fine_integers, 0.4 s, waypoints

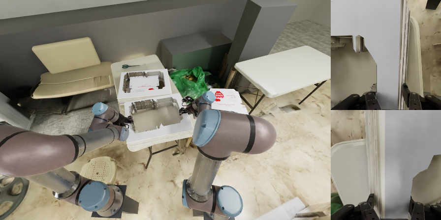R 576 -142 81, 24 41 -88, -23 91 36, 61. L 470 266 80, 24 -30 -92, -23 90 -36, 50. Camera -74 -39 958, 62 4 -79, 3 -100 -2
57556,-14220,8117,-2538,27834,5733,6124,46954,26625,7984,-4027,28652,-5026,4976

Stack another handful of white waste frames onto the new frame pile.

57988,-15465,11724,-2552,27756,5752,8387,46729,27838,11679,-4023,28595,-4997,7632
